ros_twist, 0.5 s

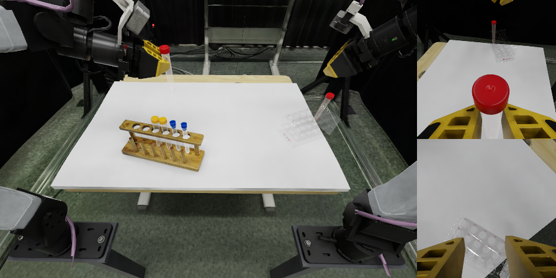R 349 -312 223, 37 52 -77, 82 -57 1, 33. L 295 89 262, 22 -91 -36, -97 -23 -1, 15. Camera -104 -18 466, 66 2 -75, 2 -100 -1

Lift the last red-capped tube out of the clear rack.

right_twist: {linear: {x: 0.023, y: -0.077, z: -0.062}, angular: {x: 0.00, y: 0.00, z: -0.04}}
right_gripper: {position: 0.034}
left_twist: {linear: {x: -0.010, y: 0.084, z: -0.029}, angular: {x: 0.01, y: 0.01, z: 0.02}}
left_gripper: {position: 0.010}
